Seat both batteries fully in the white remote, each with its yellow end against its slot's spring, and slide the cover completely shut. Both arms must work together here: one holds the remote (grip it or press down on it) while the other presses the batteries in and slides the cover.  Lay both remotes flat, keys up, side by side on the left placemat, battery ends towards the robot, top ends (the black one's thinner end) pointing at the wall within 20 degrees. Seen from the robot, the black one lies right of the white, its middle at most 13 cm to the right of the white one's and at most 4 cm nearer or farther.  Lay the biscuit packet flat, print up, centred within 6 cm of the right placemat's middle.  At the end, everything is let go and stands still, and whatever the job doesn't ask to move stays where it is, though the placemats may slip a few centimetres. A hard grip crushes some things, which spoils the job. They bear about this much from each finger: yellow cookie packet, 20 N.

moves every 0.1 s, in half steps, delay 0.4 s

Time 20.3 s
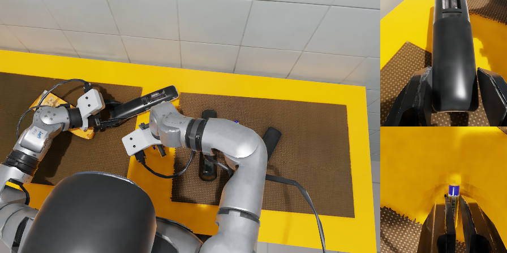C574 R480687290481598489457502590009e525624274 L457678313580550532538498408040e407646252

R490436481491500529491 L513504376506502497490
R489454487494498520491 L519508395511502497490
R487476495498498512491 L522524437510502498490e513514441
R492492503499500506491 L526534464507502499490e519532467
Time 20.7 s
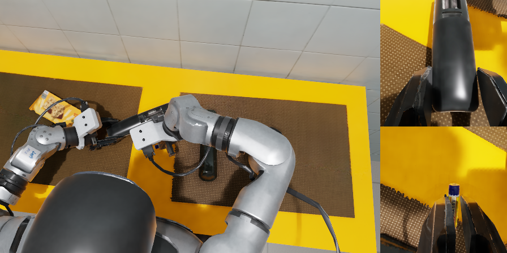C574 R482675287463591483462502593009e535620271 L455680298579553531539495408040e402642242

R493510512 L520534483
R496522520 L512534481
R500530522e493530501 L507526486
R502528522e494528499 L505522487
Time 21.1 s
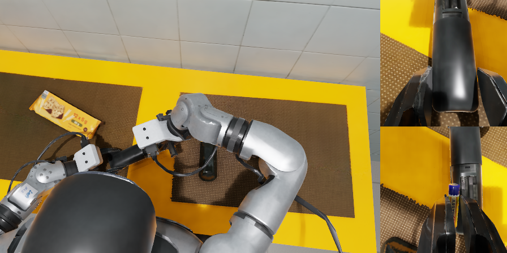C574 R481670285455587480463502593009e539620269 L458682282580549533539498408040e401639228

R498510517 L503516486
R496494516507498504491 L504510484
R494488508504498505491 L504510484
R495488506 L504512484
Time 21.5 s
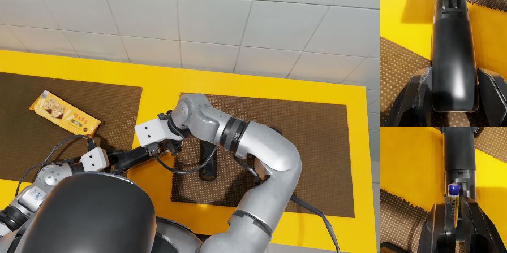C574 R481675286454586478463504593009e538623269 L459686282580550534539500408040e403643227

R495490506 L504510484
R495490504 L501510485
R496492503 L499510488
R497494501 L499508493
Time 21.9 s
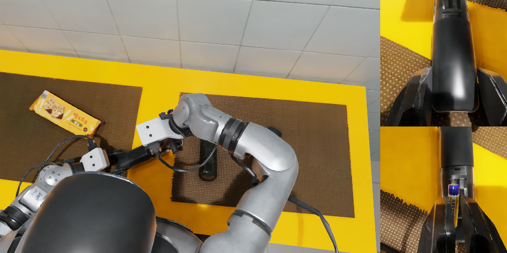C574 R482677288454586479462503593009e537625269 L460686282580549534539500408040e404644227

R497496501 L498508495
L497506496
L497506496
L497506496
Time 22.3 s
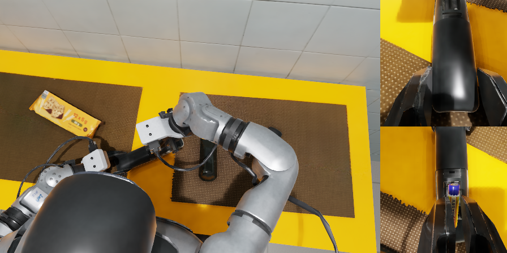C574 R481676288453586480462501593009e537625269 L460686281581549534539500408040e404644227

L497504496
L497504496
hold
hold
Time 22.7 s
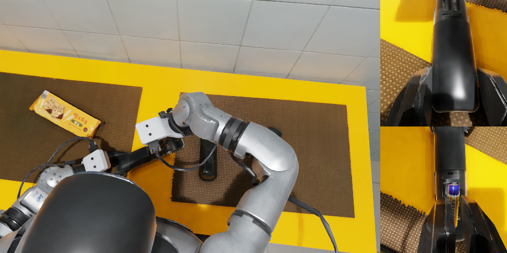C574 R481676288453586480462501593009e537625269 L460686281581549534539500408040e404644227

hold
R496512500
R491524500500496500491
R489534499500494500491
R492540498499494497491
R498536499
R503530499
